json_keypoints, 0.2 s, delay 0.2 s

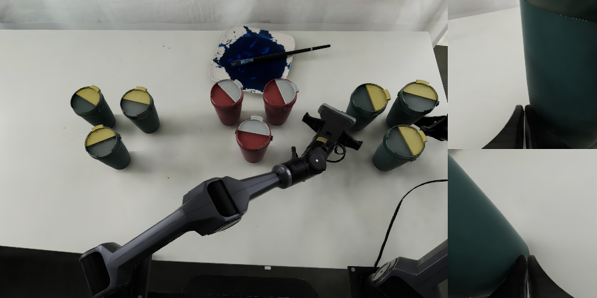R 433 -452 29, 62 53 -58, 32 -85 -42, 0. L 438 -249 33, 79 -50 -34, -53 -85 0, 0. Camera -2 -13 843, 38 10 -92, 6 -99 -8
{"right": {"points": [358.4, -515.2, 98.0, 430.2, -443.5, 33.1, 436.6, -460.5, 24.6]}, "left": {"points": [342.8, -188.9, 73.9, 432.8, -257.4, 32.8, 443.5, -240.4, 32.7]}}

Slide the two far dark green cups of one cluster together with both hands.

{"right": {"points": [360.2, -507.4, 103.9, 432.6, -436.8, 38.4, 439.1, -453.9, 30.3]}, "left": {"points": [336.7, -201.0, 74.6, 425.0, -271.3, 32.7, 436.0, -254.6, 32.6]}}
